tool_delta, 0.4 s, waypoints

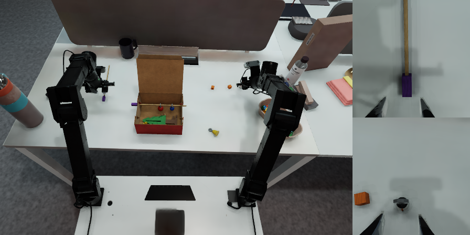R 382 801 736, -13 72 68, 98 0 19, 33. L -353 816 663, -1 98 20, 100 0 5, 31. Camera 871, 2 84 54, 100 -3 0

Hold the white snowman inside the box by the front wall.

R499498537500500500502 L500500500500500500499
